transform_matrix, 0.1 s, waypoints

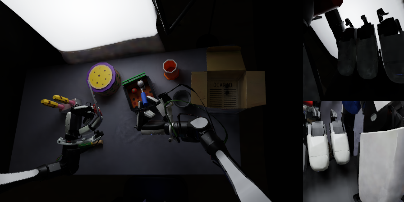R 471 -79 177, 80 33 -49, 45 -88 14, 17, tips 40 92 66, 43 49 71, 22 73 5, 37 71 -9, 48 71 -25. L 421 95 215, 25 -78 57, 94 35 7, 17, tips 44 -92 69, 44 -48 71, 22 -72 11, 34 -72 -3, 47 -70 -18. Camera 312 -245 867, 22 19 -96, 0 -98 -20
right matrix: 0.392 0.449 0.803 0.471 0.331 -0.883 0.332 -0.079 0.858 0.136 -0.495 0.177; gripper: 0.017; thumb: 0.040 0.092 0.066; index: 0.043 0.049 0.071; middle: 0.022 0.073 0.005; ring: 0.037 0.071 -0.009; little: 0.048 0.071 -0.025
left matrix: 0.251 0.936 0.247 0.421 -0.516 0.345 -0.784 0.095 -0.819 0.069 0.570 0.215; gripper: 0.017; thumb: 0.044 -0.092 0.069; index: 0.044 -0.048 0.071; middle: 0.022 -0.072 0.011; ring: 0.034 -0.072 -0.003; little: 0.047 -0.070 -0.018

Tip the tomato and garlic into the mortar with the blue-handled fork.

right matrix: 0.386 0.449 0.806 0.465 0.330 -0.883 0.334 -0.082 0.862 0.137 -0.489 0.182; gripper: 0.000
left matrix: 0.255 0.934 0.252 0.421 -0.512 0.351 -0.784 0.094 -0.820 0.071 0.567 0.215; gripper: 0.000
